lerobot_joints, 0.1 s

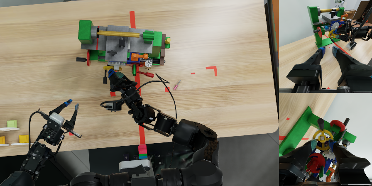R joints 28 12 -70 77 -72 17 -26, 364 75 165, 82 46 -35, 8 51 86, 36. L joints 33 -84 21 99 -55 -11 -39, 263 216 225, 78 -57 -25, -59 -81 0, 21. Camera 175 0 1470, 8 -1 -100, -9 -100 0
{"right_j1.pos": 28.3, "right_j2.pos": 12.0, "right_j3.pos": -69.6, "right_j4.pos": 77.3, "right_j5.pos": -71.6, "right_j6.pos": 17.2, "right_j7.pos": -25.6, "right_grip.pos": 38, "left_j1.pos": 33.0, "left_j2.pos": -83.6, "left_j3.pos": 21.2, "left_j4.pos": 99.2, "left_j5.pos": -54.7, "left_j6.pos": -10.8, "left_j7.pos": -38.9, "left_grip.pos": 22}

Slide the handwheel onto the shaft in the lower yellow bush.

{"right_j1.pos": 28.3, "right_j2.pos": 12.0, "right_j3.pos": -69.6, "right_j4.pos": 77.4, "right_j5.pos": -71.6, "right_j6.pos": 17.3, "right_j7.pos": -25.6, "right_grip.pos": 41, "left_j1.pos": 33.0, "left_j2.pos": -83.6, "left_j3.pos": 21.2, "left_j4.pos": 99.2, "left_j5.pos": -54.7, "left_j6.pos": -10.8, "left_j7.pos": -38.9, "left_grip.pos": 23}
